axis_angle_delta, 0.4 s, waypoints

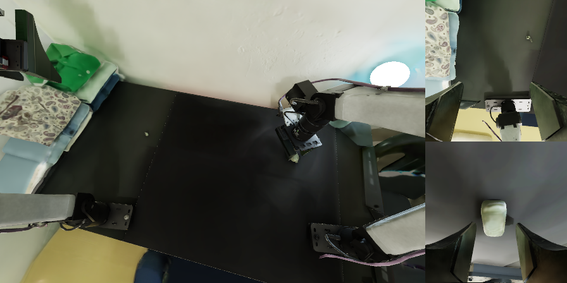R 248 -248 19, -4 -1 -100, 38 -92 -1, 52. L 278 409 313, 44 -1 -90, -2 -100 0, 87. Camera 48 1 571, 38 6 -92, 9 -100 -3

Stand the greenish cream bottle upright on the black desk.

right position: 0.6 0.4 -0.3; rotation: 0.32 -0.95 -0.01 1.6; gripper: 5.2
